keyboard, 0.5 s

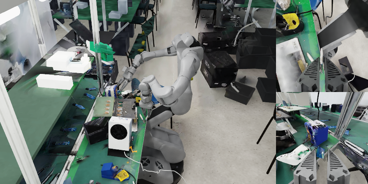R -177 1252 1885, -57 64 -52, -67 1 74, 50. L 72 1244 1489, 7 98 16, 94 -1 -35, 20. Camera 1275, 0 56 83, 100 0 0

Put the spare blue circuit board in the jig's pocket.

R> d1 f4 s1 q1 L> z2
